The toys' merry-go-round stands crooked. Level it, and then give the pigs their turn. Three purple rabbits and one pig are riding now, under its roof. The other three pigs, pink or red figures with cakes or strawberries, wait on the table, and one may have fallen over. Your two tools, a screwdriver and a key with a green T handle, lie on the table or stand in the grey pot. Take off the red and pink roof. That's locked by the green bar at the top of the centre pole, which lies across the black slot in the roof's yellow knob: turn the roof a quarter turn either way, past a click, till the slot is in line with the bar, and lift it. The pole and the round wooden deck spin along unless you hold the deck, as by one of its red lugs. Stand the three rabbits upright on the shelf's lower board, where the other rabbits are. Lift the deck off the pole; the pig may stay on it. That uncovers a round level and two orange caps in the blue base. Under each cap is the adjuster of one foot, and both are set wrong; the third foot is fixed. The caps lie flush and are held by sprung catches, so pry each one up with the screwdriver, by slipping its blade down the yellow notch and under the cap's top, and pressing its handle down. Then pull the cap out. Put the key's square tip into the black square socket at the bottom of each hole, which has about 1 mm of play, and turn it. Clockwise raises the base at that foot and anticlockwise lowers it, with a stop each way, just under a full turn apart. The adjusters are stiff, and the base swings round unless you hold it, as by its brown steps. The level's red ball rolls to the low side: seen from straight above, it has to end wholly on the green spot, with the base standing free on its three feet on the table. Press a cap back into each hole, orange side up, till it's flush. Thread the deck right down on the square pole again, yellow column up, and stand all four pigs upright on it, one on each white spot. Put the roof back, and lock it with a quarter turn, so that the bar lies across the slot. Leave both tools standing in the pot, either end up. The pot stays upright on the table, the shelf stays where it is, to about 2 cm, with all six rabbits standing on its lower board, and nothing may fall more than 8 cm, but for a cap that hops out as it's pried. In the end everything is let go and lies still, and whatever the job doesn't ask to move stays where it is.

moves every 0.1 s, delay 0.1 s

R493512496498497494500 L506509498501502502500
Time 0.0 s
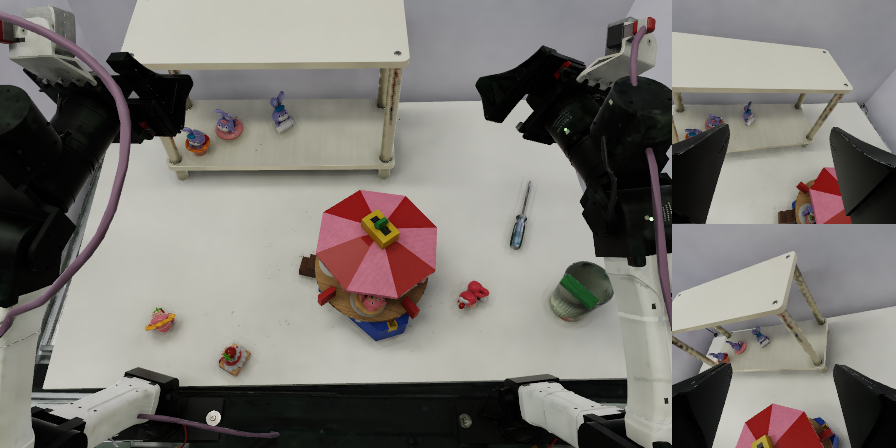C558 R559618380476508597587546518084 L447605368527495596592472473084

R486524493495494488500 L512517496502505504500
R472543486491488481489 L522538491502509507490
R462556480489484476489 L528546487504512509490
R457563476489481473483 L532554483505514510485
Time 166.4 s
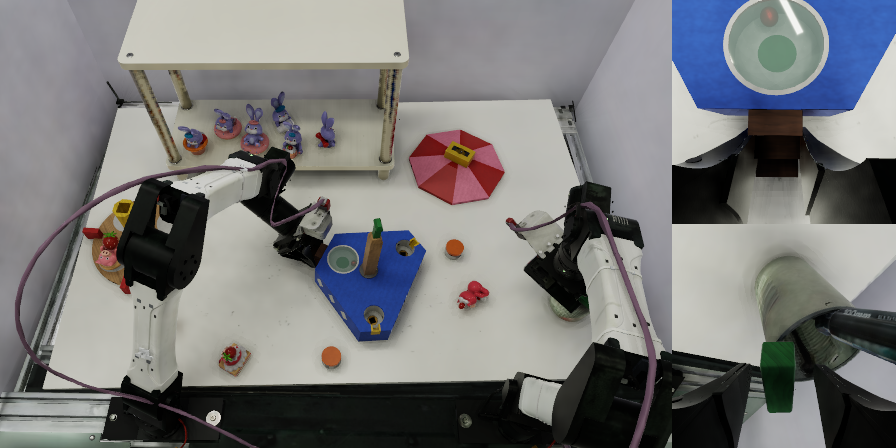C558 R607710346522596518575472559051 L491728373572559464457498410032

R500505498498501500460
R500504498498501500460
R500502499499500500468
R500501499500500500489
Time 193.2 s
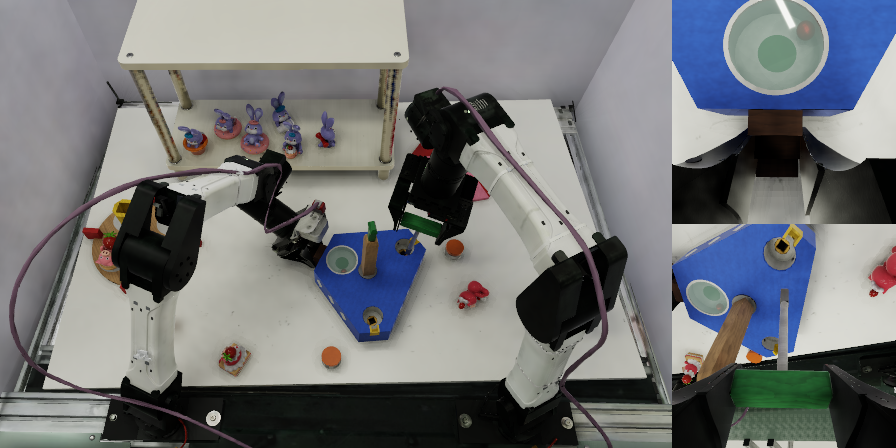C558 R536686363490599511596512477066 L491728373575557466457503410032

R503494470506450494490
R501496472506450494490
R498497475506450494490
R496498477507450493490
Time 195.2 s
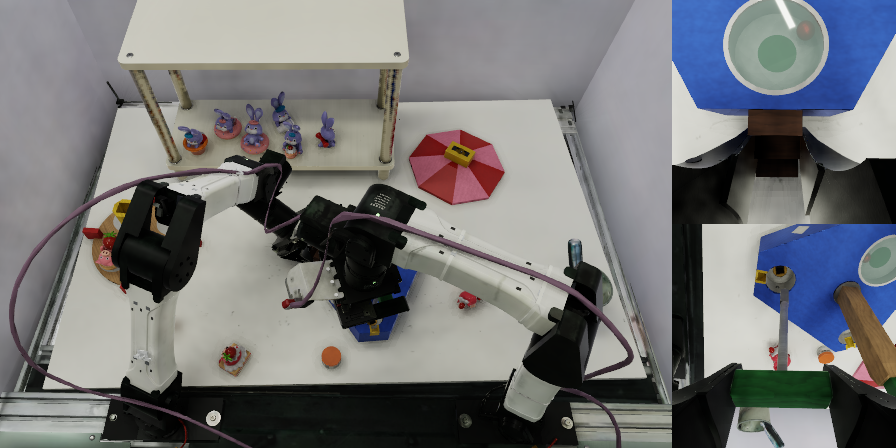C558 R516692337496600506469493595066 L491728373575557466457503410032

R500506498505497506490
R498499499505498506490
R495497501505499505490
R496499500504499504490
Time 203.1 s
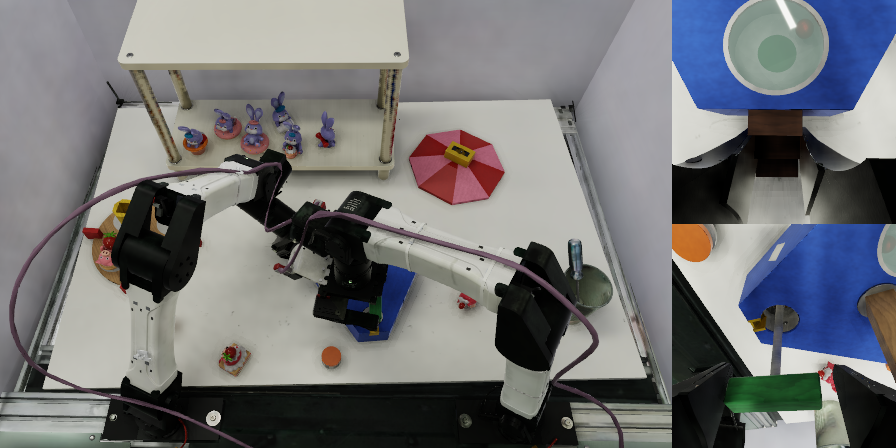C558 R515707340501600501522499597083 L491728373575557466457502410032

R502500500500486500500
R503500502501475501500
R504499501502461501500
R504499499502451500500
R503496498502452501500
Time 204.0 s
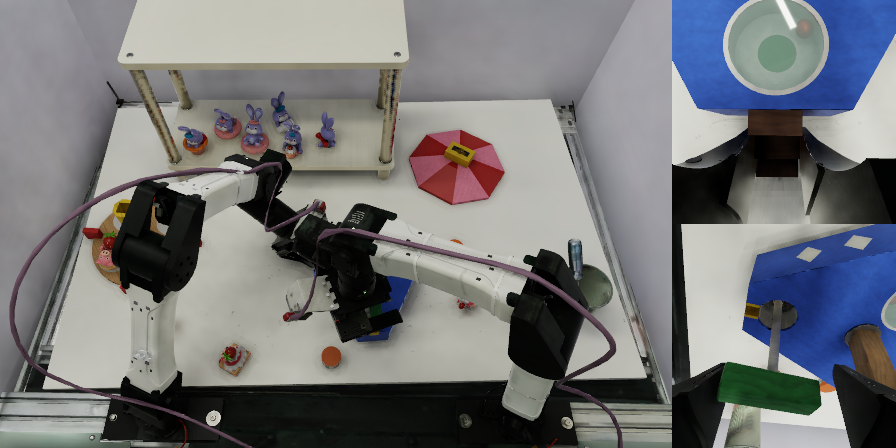C558 R515708340501600501460500592083 L491728373575557466457502410032

R501497497501463500500
R500497498502461500500
R499496498502460500500
R499497498502453499500
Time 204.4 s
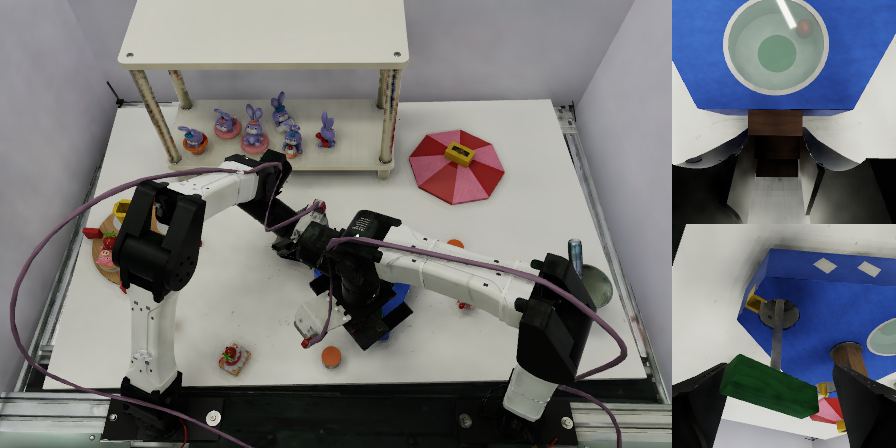C558 R515708339501600501432500573083 L491728373575557466457502410032

R500497497501448499500
R501497497501449499500
R501497496501453499500
R501498497501461499500
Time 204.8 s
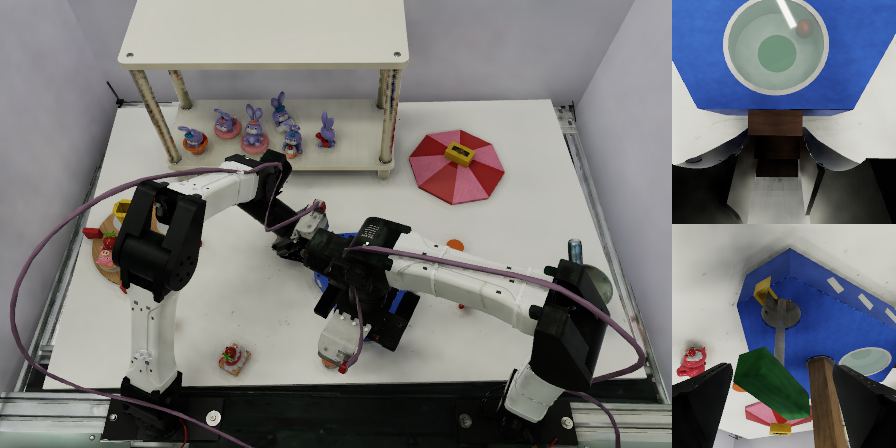C558 R515707338502600502407501538083 L491728373575557466457502410032

R502499497501467499500
R503500497501477499500
R504499497501484500500
R504499498501491500500
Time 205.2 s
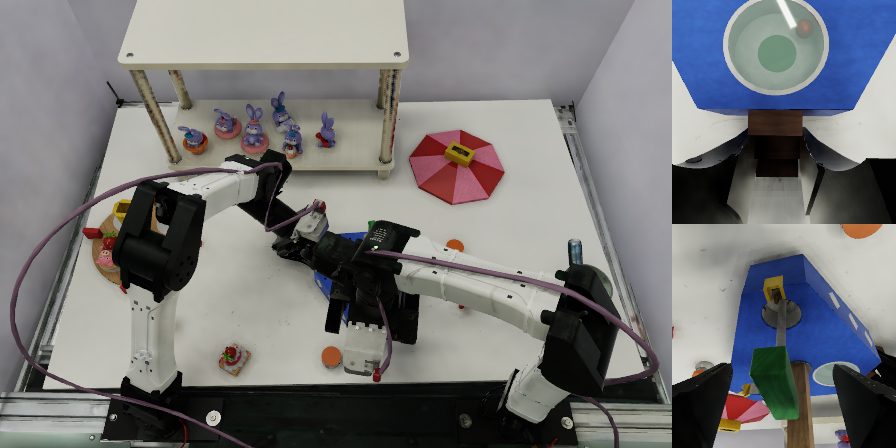C558 R515707338502600502401501514083 L491728373575557466457502410032

R504499498501494500500
R504499498500496500500
R505500498
R505499498500499500460
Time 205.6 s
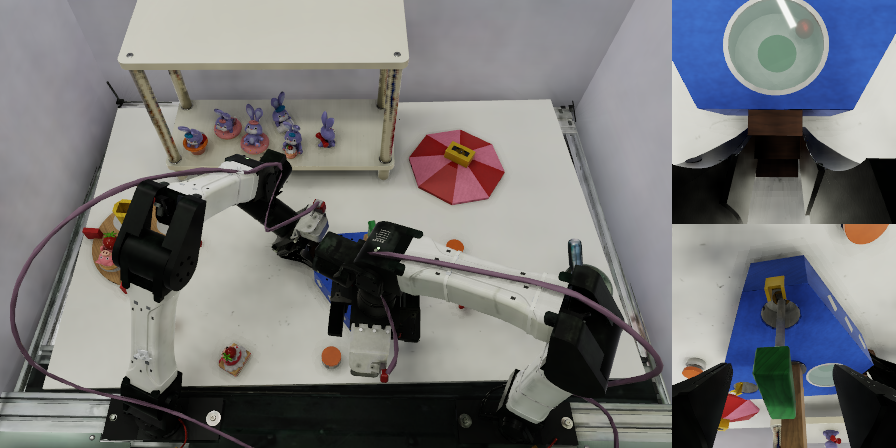C558 R515707338501600502400501509083 L491728373575557466457502410032

R503499498500499500460
R501500499500500500460
R501501500500500499462
R501501500500501499467
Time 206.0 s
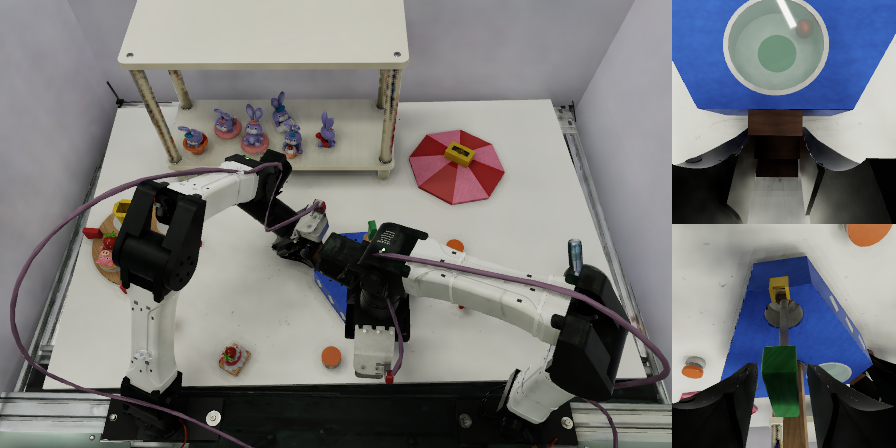C558 R516707337501600503400500508025 L491728373575557466457502410032

R501501500500501499483
R501501500500501499489
R501501500500501499489
R501501500500501499489
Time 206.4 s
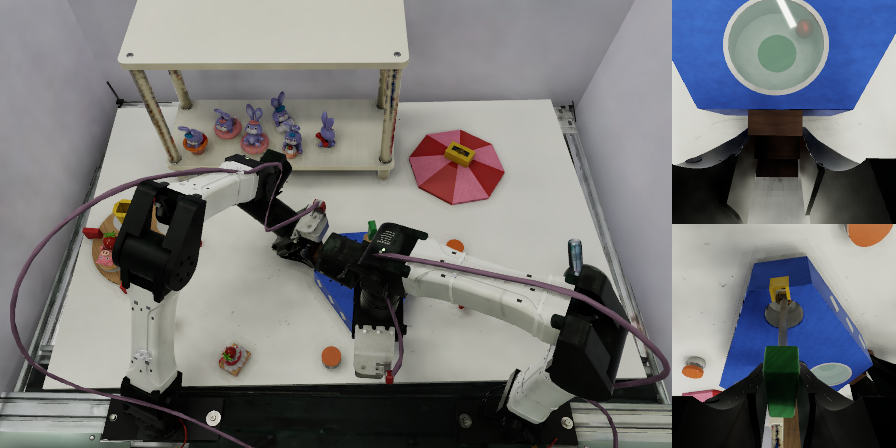C558 R516707337501600503400501508020 L491728373575557466457502410032

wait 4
R502501500500511500490
R502501499499522500490 L499500499499500500490
R502501499499535500490
R501501498498544500490
R501501498497552500490 L499499499498500500490
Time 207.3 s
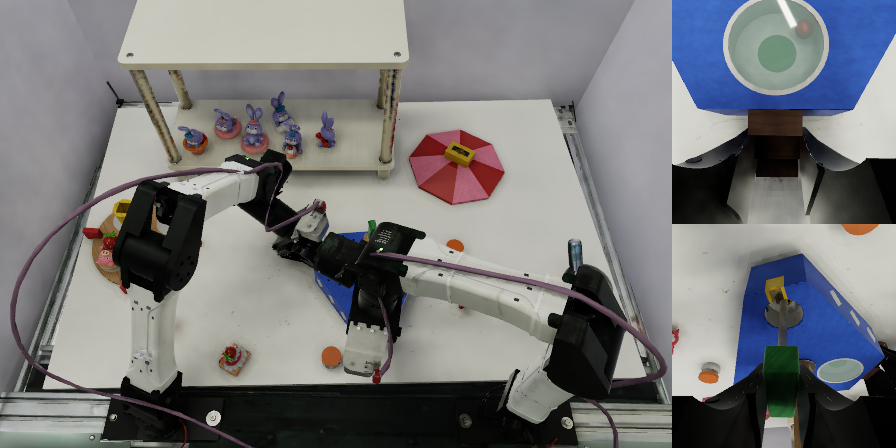C558 R516707338501600502404500529020 L491728373575557466457502410032

R501500498497555500490
R500500497497557501490
R500500497498558501490
R499500497498558501490 L499499500498500500490
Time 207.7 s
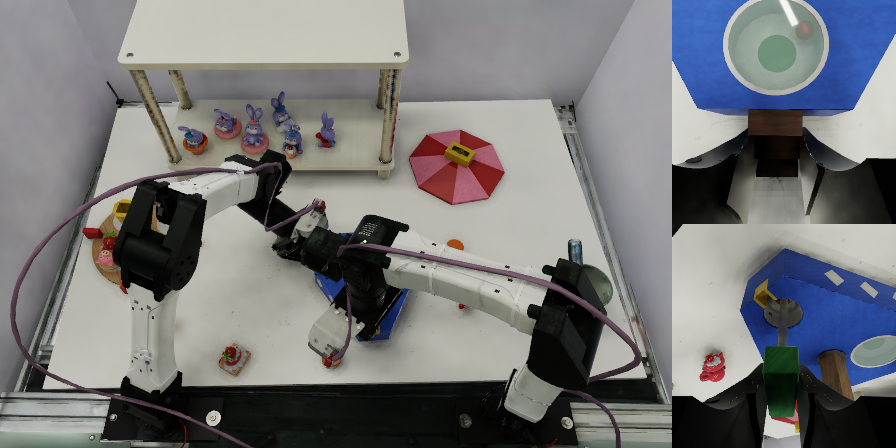C558 R516706338502600501428501569020 L491728373575556465457501410032

R499500498497558502490
R498500499497556502490
R497500500498555502490 L499499501
R497500500498550502490
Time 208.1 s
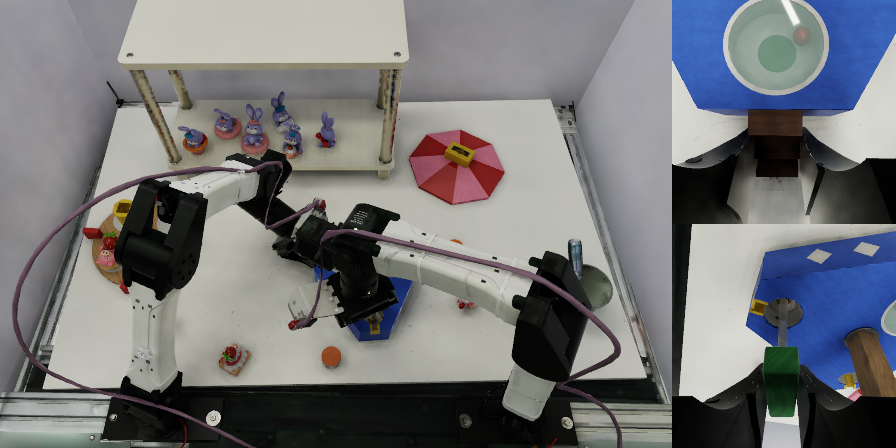C558 R516706339501600499469501595020 L491728373575556464457500410032

R496500501498545502490
R496501501498537502490
R496501502499531501490
R496501503499523501490
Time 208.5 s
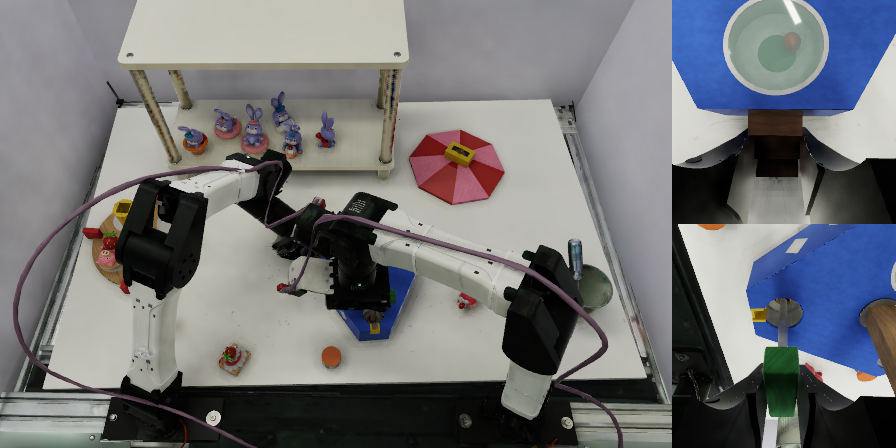C558 R516706339500600498503502600020 L491728373575555464457499410032

R496501504499518501490
R495501503499512502490
R495501503499509502490
R496502503499507502490
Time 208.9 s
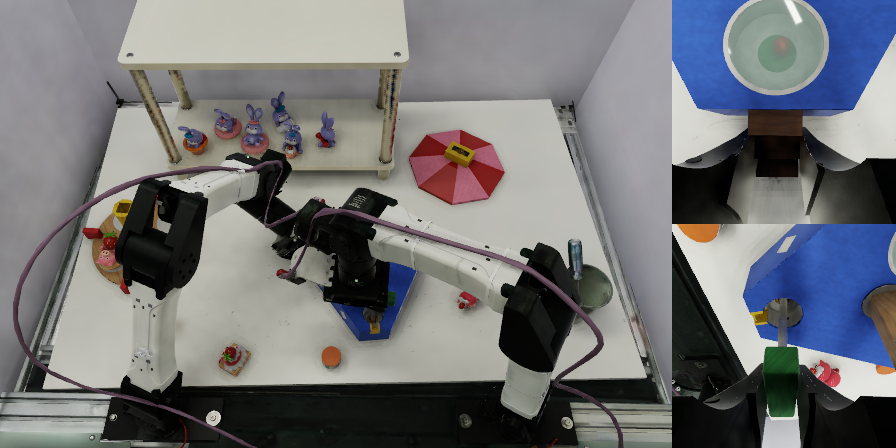C558 R516706340500600498513502599020 L491728373575555464457499410032

R496502503499506502490
R496502504500497502490
R496502505500487501490
R496501504500481501490
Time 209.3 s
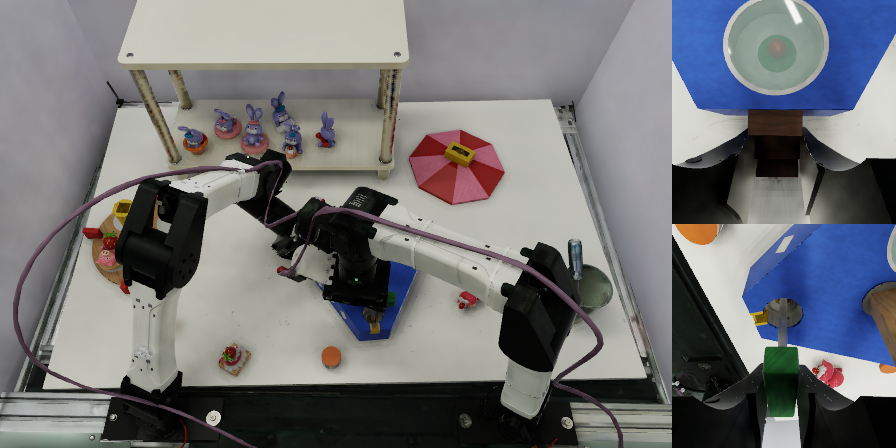C558 R516706340500600498515502599020 L491728373575555464457499410032

R496501504500477501490
R495502503500480501509
R495502501500483501500
R495502501501487501500
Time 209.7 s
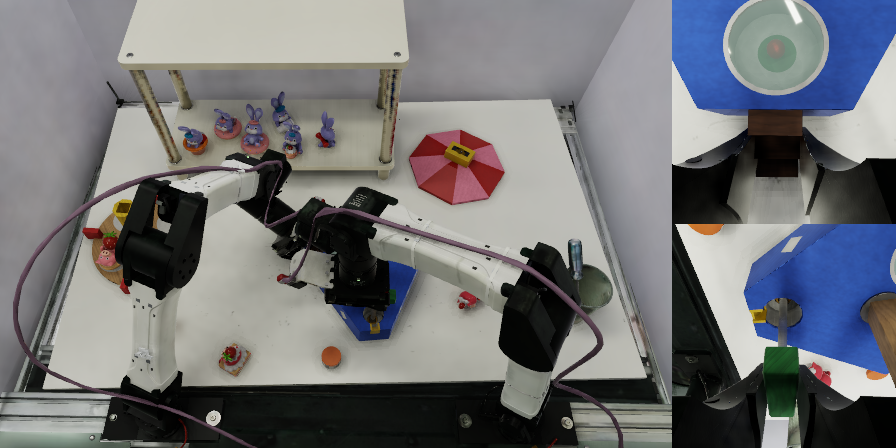C558 R516706340500600496503504600020 L491728373575555464457499410032

R496502501501490501500
R498496500500491500500
R501490498500492499500
R500484498500492499500
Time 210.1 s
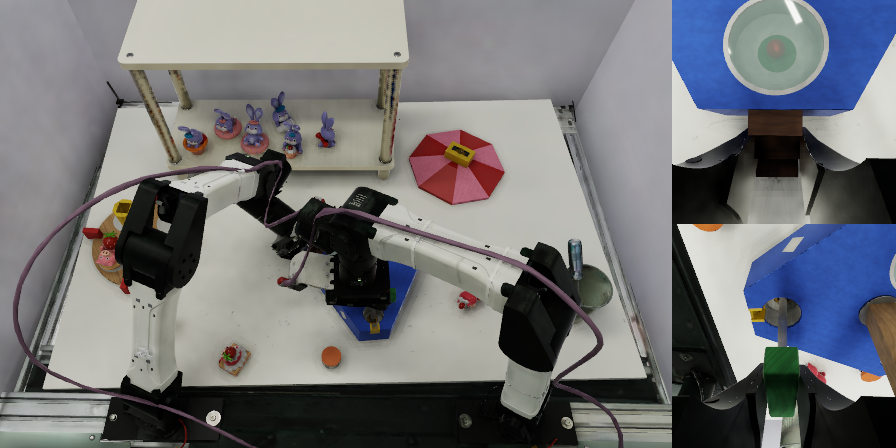C558 R516706340500600496500504600020 L491728373575555464457499410032

R500479498500493500500
R498478499500493501490
R497480500501493502490
R497486500501493501490
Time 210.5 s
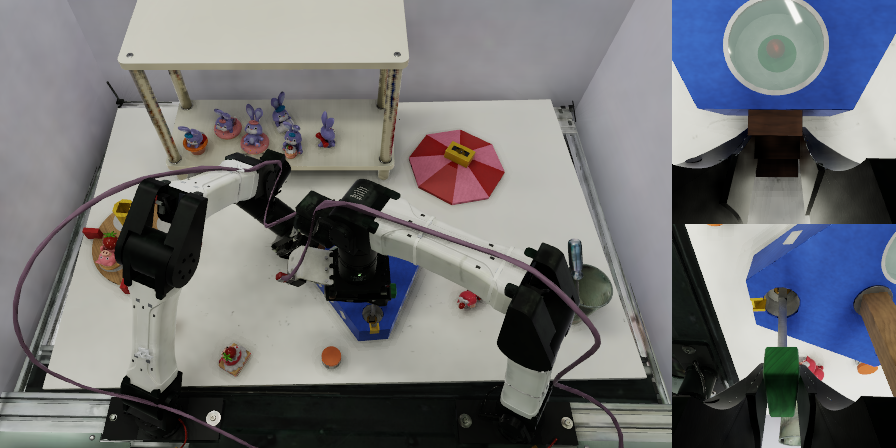C558 R516700340500600497500503600020 L490728373575555464457499410032

R498492500500493500490
R499495499500493500490
R498497499500493500490
R498496499501493501490
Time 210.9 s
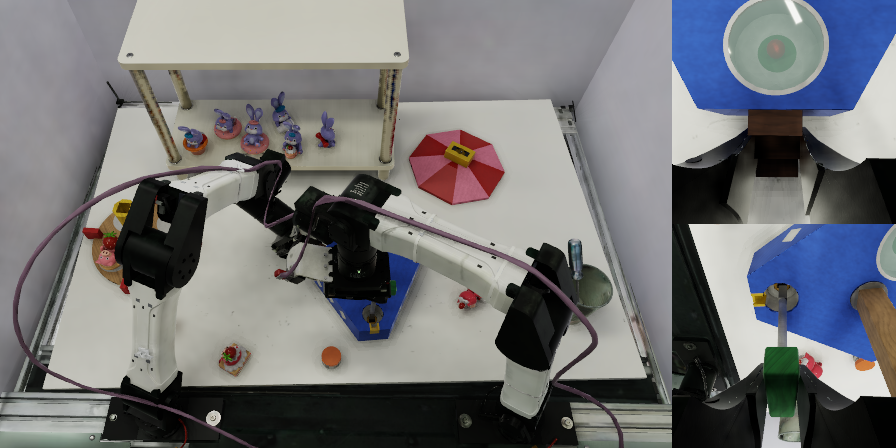C558 R516699340500600496499504600020 L490728373575555464457499410032

R497496500501493501490
R497496500501494501490
R498496499501496501490
R498497499501497501490
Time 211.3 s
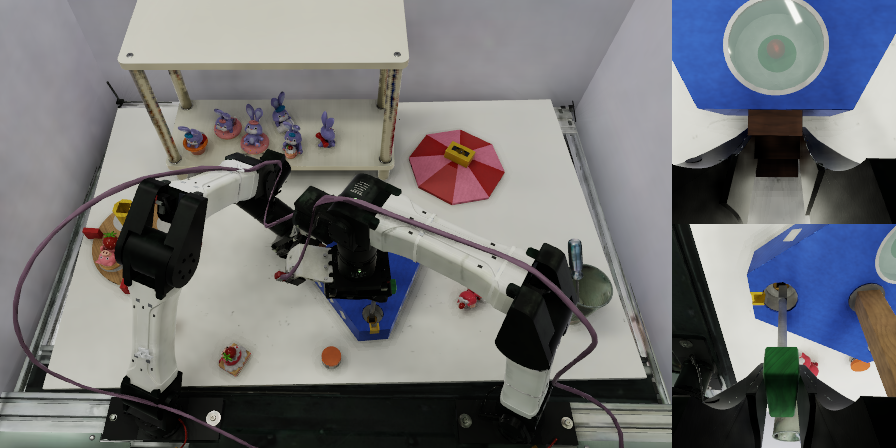C558 R515699341500600497495503600020 L490728373575555464457499410032

R499499499
hold
hold
hold
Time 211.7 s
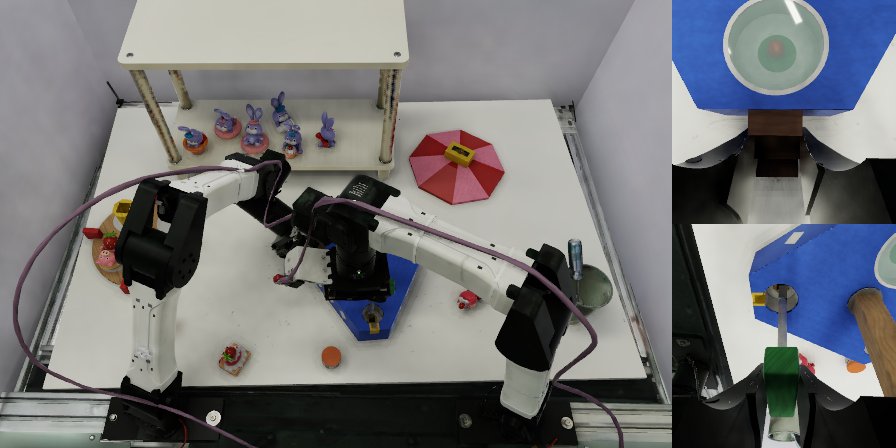C558 R515699340500600497493503600020 L490728373575555464457499410032

R502490499507502501490 L501500501500500500532
R503481498515503502490 L501500500500500500532
R511472493517505505490 L492490498497501501526
R518467489515507508490 L483480494495502502500
